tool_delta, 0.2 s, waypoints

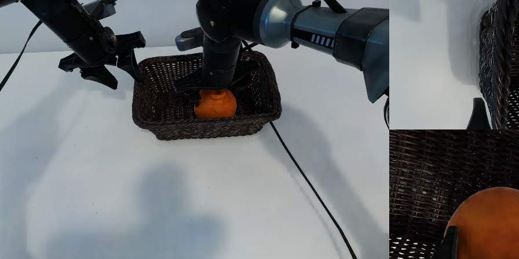R 27 425 332, -4 99 12, 95 0 30, 76. L -148 365 334, 31 95 5, 95 -31 4, 49. Camera 506, -3 86 51, 100 3 0

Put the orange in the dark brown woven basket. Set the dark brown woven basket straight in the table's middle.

R502499521501501500460 L503503492499502500501
